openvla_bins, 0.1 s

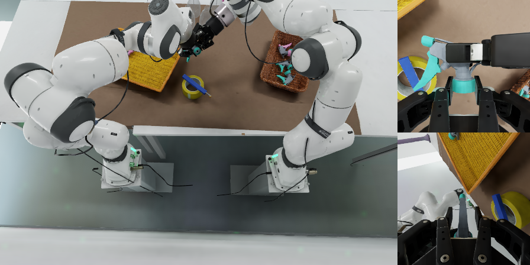R -31 -388 1050, -74 63 24, 48 26 84, 41. L -6 -363 1025, 35 8 93, 75 -62 -22, 32. Camera 1054, 0 -33 -94

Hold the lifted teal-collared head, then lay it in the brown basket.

128 128 128 128 128 128 117 128 128 128 128 128 128 1
